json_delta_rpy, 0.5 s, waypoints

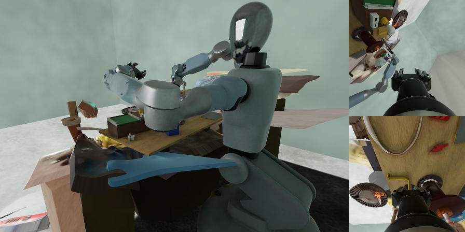R 632 -122 682, 5 41 -91, -99 11 0, 14. L 509 215 998, 51 -85 11, 62 46 64, 51. Camera -327 901 1052, 63 -72 -29, -75 -66 -1

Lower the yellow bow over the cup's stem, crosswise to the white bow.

{"right": {"position": {"x": 1.7, "y": 22.8, "z": -52.1}, "rotation": {"roll": -0.3, "pitch": 0.4, "yaw": 0.5}, "grip": 0.13}, "left": {"position": {"x": -0.1, "y": -0.1, "z": 0.0}}}
